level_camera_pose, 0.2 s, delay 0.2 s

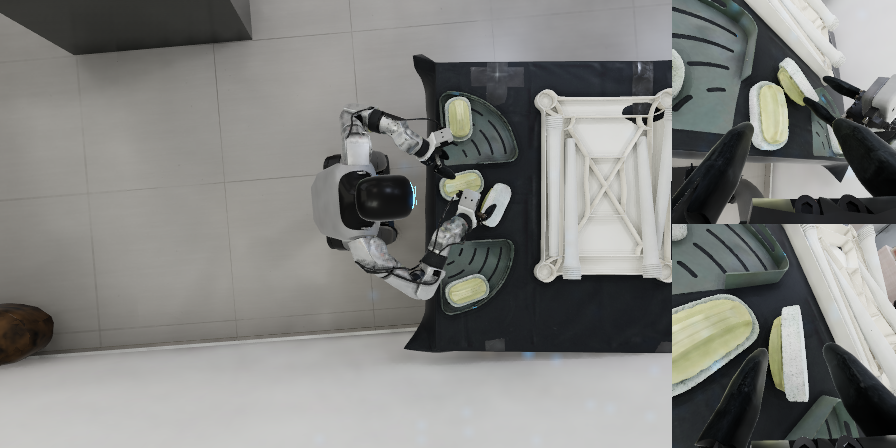R 367 1896 21, 64 62 46, 77 -53 -35, 52. L 259 1862 134, 77 50 -40, 10 -71 -70, 77. Camera 1987, -4 100 -2, 100 4 0
R592974255564562546577447465052 L565965283577550460510429430077

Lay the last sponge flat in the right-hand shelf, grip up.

R592974255564562546577447465051 L564966285576552461512430430078
